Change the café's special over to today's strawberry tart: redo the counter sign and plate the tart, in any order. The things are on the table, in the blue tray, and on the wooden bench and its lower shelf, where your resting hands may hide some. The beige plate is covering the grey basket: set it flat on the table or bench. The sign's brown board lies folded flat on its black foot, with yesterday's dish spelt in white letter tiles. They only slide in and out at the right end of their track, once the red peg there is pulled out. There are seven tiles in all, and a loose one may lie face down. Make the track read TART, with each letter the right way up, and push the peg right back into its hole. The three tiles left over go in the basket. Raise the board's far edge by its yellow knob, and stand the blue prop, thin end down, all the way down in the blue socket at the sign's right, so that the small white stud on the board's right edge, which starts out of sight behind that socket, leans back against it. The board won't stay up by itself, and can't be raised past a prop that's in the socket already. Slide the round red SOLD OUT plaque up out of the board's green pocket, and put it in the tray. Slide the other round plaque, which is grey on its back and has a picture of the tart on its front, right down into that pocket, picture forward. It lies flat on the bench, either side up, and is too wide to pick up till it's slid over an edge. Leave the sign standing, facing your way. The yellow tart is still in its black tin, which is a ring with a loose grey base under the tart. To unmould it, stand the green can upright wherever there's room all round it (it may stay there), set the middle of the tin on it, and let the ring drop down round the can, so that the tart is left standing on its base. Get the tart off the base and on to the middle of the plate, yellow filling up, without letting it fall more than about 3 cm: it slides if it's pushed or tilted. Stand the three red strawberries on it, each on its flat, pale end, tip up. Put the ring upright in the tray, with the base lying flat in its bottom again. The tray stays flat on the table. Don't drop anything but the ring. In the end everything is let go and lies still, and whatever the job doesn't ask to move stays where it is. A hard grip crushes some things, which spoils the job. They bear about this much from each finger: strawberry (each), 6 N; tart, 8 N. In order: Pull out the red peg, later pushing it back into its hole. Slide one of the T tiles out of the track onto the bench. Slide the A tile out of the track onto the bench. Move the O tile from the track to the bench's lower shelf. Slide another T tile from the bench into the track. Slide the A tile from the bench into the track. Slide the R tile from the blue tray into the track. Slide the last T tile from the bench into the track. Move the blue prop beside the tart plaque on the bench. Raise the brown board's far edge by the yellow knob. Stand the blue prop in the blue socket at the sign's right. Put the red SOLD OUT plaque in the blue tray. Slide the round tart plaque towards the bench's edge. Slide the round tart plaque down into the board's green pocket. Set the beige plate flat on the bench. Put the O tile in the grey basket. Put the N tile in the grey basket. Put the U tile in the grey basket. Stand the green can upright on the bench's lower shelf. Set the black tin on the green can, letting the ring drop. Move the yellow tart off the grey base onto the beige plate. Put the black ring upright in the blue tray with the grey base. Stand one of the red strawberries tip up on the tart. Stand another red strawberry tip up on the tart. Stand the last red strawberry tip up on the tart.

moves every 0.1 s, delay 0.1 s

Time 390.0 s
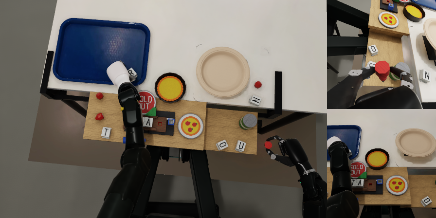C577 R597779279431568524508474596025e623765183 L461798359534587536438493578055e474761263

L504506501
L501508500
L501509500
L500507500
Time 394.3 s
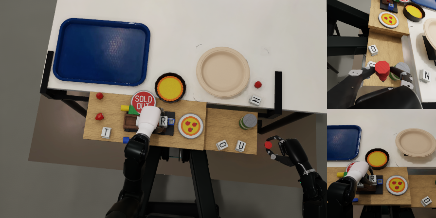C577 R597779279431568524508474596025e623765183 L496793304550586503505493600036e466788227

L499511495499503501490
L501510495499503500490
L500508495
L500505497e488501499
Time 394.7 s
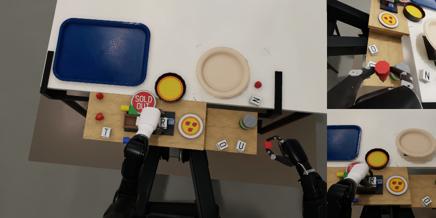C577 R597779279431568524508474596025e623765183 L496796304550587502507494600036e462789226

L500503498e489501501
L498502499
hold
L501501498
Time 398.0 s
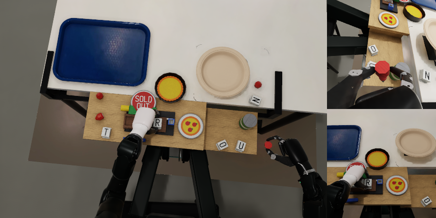C577 R597779279431568524508474596025e623765183 L491799304550587499511495599041e450789227

hold
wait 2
L501492500
L501484500
L505487500501500504500
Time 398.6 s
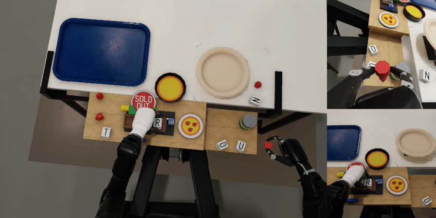C577 R597779279431568524508474596025e623765183 L491798303549587499511495599042e451789228

L509493501502500507500
L514499499500501509500
L517499499499501509500
L517498500500500508500
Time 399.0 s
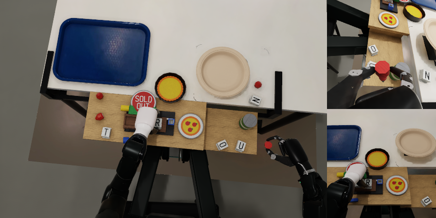C577 R597779279431568524508474596025e623765183 L492797304539592501509495599042e453788230

L517498500500500508500
L516500499500500508500
L516499499500501508500
L511504498499501504468
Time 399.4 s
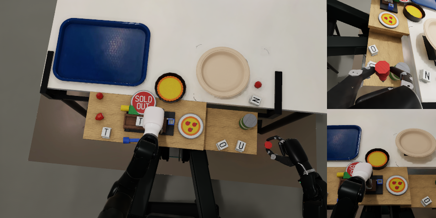C577 R597779279431568524508474596025e623765183 L497797304526597502509496600042e459787233

L506507499499501501468
L501511500500500500486e505503492
L501511500e505504490
L501509497
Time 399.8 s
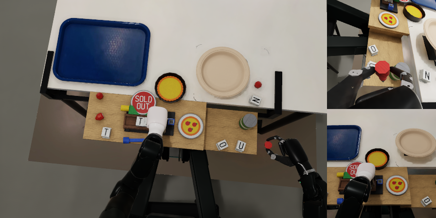C577 R597779279431568524508474596025e623765183 L498799304525597502509496599012e461787232

L500505497
L494501500
L489500501
L485501501
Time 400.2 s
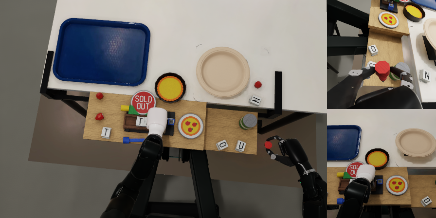C577 R597779279431568524508474596025e623765183 L498800304525597501509497600012e461787231

L483501501
L488501500
L489501500
L490502499
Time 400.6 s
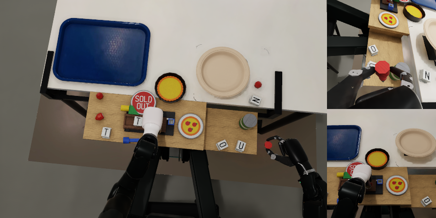C577 R597779279431568524508474596025e623765183 L494800304526597501509496600012e458787231

L489501500
L491502500
L492501500
L491501500
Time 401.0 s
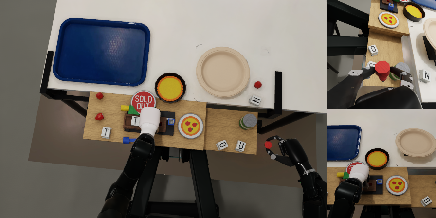C577 R597779279431568524508474596025e623765183 L491800304526597501509496600012e456787231

L490501500
L491501500
L494502500
L497502499
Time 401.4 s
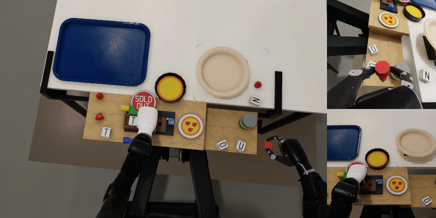C577 R597779279431568524508474596025e623765183 L488800305526597501509496600012e454787231

L499502499
L499501499
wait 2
L501490500
L503479500
L489473498501501497540
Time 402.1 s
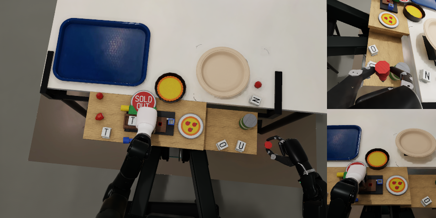C577 R597779279431568524508474596025e623765183 L488799304525597500509497600012e451787232

L475471497502502493540
L451482498501501499530e422479512
L448489499502500500514e448488494
L459495496501500498508
